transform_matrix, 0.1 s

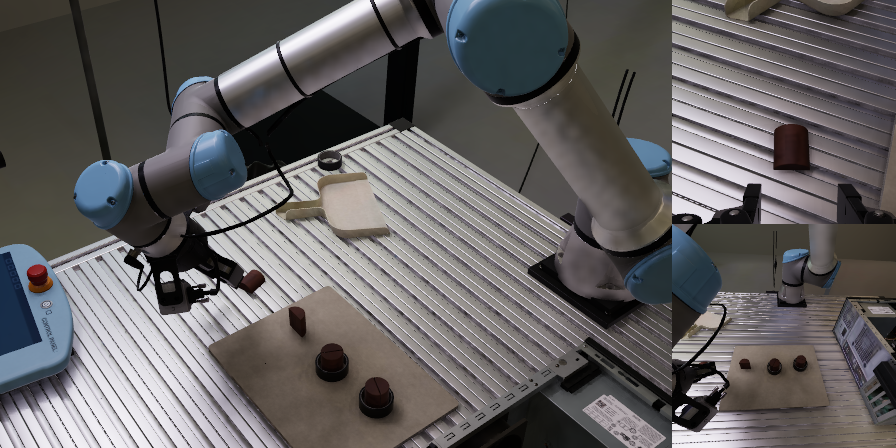R 511 -311 71, -53 -18 -83, -33 95 1, 46. Camera 931 535 891, -47 -63 -62, -80 60 0
matrix: -0.782 -0.327 -0.531 0.511 -0.274 0.945 -0.178 -0.311 0.560 0.006 -0.828 0.071; gripper: 0.046

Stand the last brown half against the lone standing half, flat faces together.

matrix: -0.783 -0.326 -0.530 0.503 -0.273 0.945 -0.178 -0.313 0.559 0.005 -0.829 0.066
